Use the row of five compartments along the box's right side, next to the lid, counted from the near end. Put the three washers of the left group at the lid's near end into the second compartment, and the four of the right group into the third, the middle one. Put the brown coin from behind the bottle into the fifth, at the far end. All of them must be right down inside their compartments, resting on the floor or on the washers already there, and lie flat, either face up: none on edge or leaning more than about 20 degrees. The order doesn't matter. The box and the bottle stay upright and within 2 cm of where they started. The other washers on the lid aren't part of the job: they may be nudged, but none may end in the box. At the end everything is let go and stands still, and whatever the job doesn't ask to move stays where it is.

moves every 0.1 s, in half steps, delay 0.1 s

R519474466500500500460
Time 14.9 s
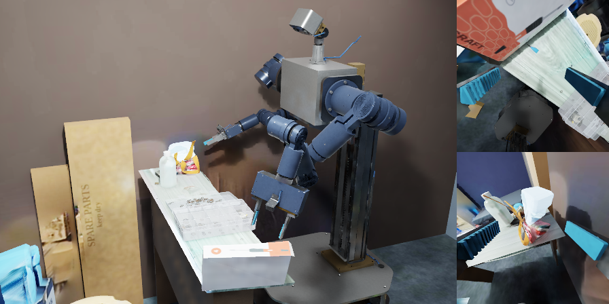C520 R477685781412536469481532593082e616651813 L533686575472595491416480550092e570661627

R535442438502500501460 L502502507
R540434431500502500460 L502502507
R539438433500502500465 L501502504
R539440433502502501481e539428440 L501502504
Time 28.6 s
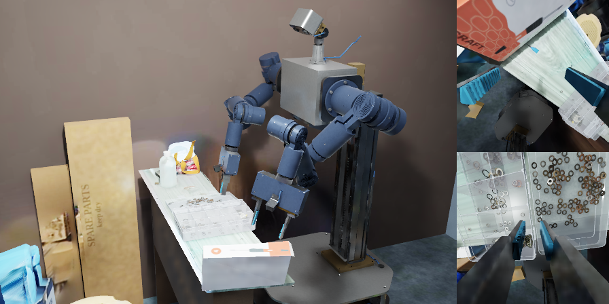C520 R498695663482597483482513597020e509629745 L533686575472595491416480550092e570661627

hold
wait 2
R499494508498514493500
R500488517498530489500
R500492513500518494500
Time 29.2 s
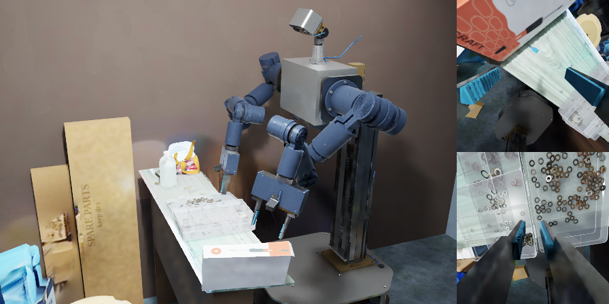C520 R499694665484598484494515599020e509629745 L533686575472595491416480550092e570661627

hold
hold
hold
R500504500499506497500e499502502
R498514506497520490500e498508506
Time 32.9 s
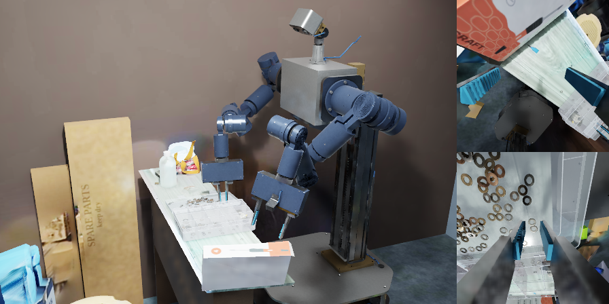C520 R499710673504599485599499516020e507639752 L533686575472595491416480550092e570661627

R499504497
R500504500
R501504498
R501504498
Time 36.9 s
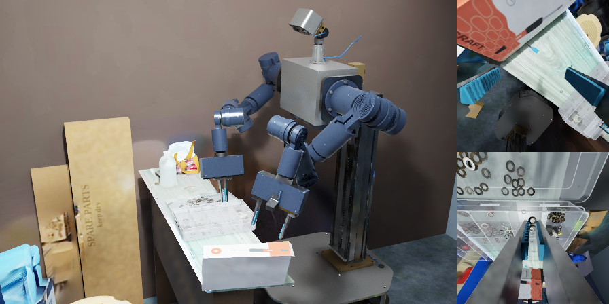C520 R499701657508595470595502530009e508633747 L533686575472595491416480550092e570661627

R498520495
R501526492
R503526491
R503526492
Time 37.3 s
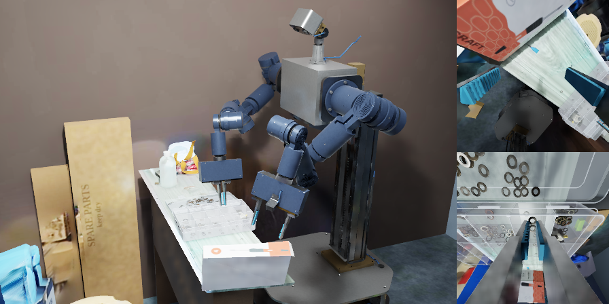C520 R498706655507595469595502530009e511634746 L533686575472595491416480550092e570661627

R503526492
R503524491
R505524491
R505526491
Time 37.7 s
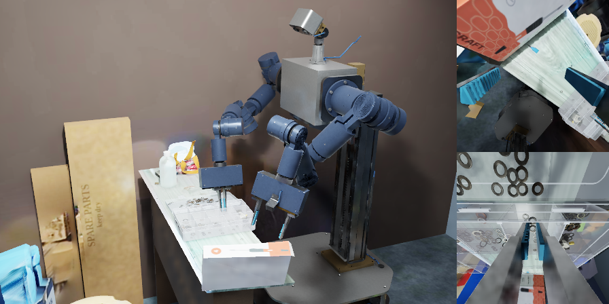C520 R499711654507595469595502530009e514634744 L533686575472595491416480550092e570661627

R502516494501500498505
R501502498501500498505
Re494502504
hold
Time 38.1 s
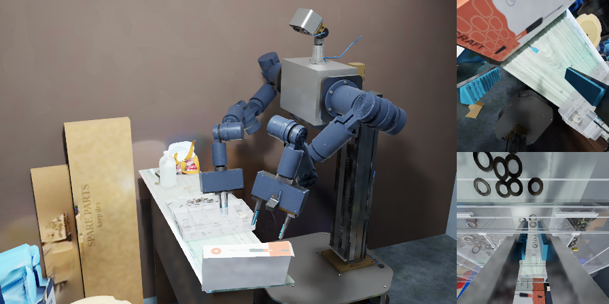C520 R500713653509595470595501530013e516633742 L533686575472595491416480550092e570661627

hold
hold
R501494503
R500486506
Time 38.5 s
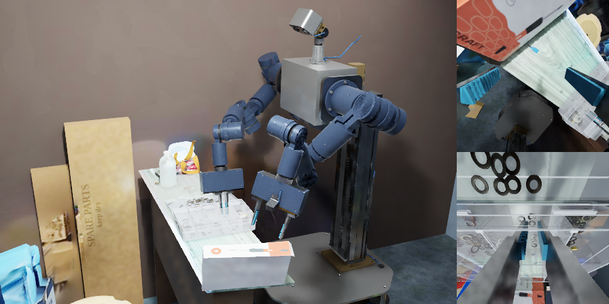C520 R500712653509595470595501530013e515633742 L533686575472595491416480550092e570661627

R497478508
R497474509
R496470511
R495466513
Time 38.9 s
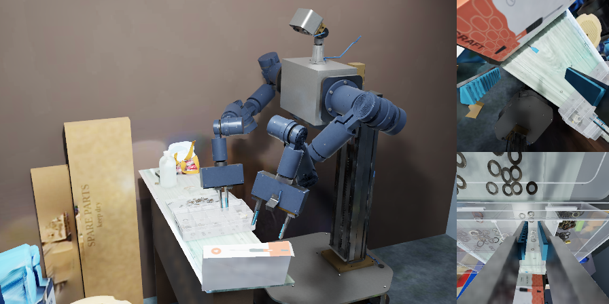C520 R500707655509595470595501530013e511633745 L533686575472595491416480550092e570661627

R493464512
R493462512
R496472516505514498507
R497484520510530495507
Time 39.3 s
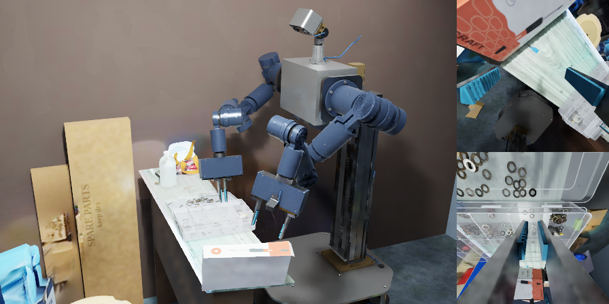C520 R498700658508595471597499525019e507632748 L533686575472595491416480550092e570661627

R500492511505518498500
hold
hold
hold
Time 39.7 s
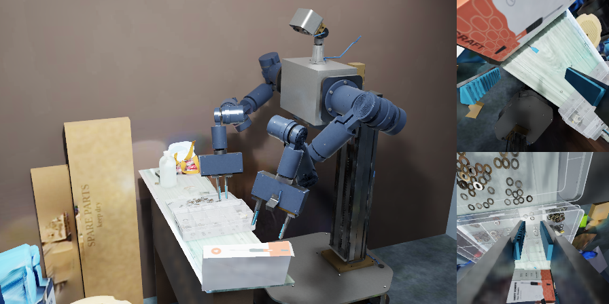C520 R498699660506596473599498517020e507633749 L533686575472595491416480550092e570661627

hold
R500504506501502498500e499506504
R499518525506512496500e495518515
R497532550511524493500e492534527
R496540569513532494500e491548542
R495544579513538494500e493554549
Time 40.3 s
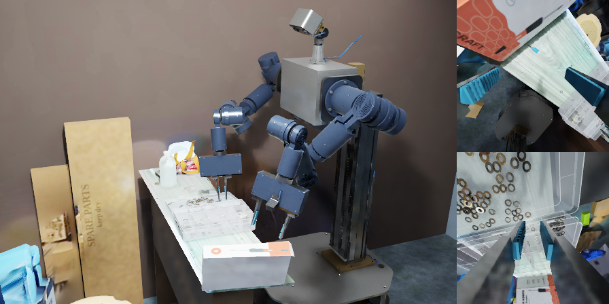C520 R498704669506597478600494500020e506638754 L533686575472595491416480550092e570661627

R492542580513540494500e497554550
R492538576512536496500e501548545
R495530562510528497500e504538537
R497518539505518498500e502522524
